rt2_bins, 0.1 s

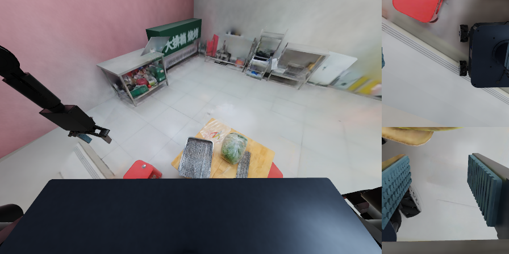R -34 -399 41, 12 -23 -97, -36 -91 17, 44. L 366 423 596, -1 0 -100, -3 -100 0, 84. Base. Camera 110 -1 1035, 61 0 -79, -1 -100 0

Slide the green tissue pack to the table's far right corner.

0 128 128 128 128 128 128 124 128 128 128 128 128 128 0 128 128 128
